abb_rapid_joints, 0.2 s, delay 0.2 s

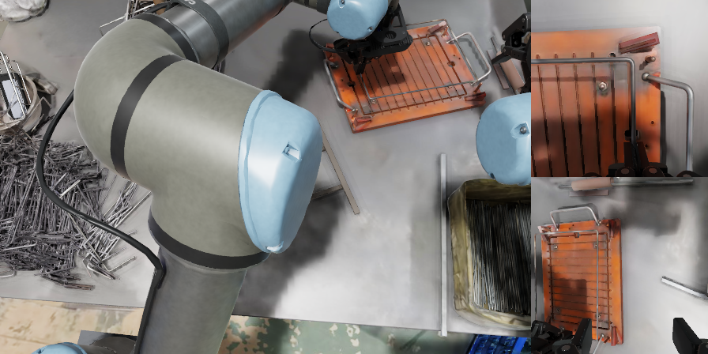R joints -77 -75 -121 -51 88 86, 480 -320 265, 38 3 -93, -89 -27 -37, 70. L joints -112 -133 -67 -69 90 141, 655 -131 81, -1 1 -100, -29 96 1, 4. Camera 64 -12 775, 41 8 -91, 9 -99 -4
T_ROB_R: MoveAbsJ [-77.3,-74.7,-121.4,-50.8,88.2,85.8], vmax, fine, tool0;
T_ROB_R: g_MoveTo 69.8;
T_ROB_L: MoveAbsJ [-111.9,-133.2,-67.0,-68.7,90.3,140.8], vmax, fine, tool0;
T_ROB_L: g_MoveTo 4.0;

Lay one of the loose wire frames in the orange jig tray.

T_ROB_R: g_MoveTo 70.4;
T_ROB_L: MoveAbsJ [-112.0,-134.0,-67.6,-67.5,90.3,140.7], vmax, fine, tool0;
T_ROB_L: g_MoveTo 0.0;
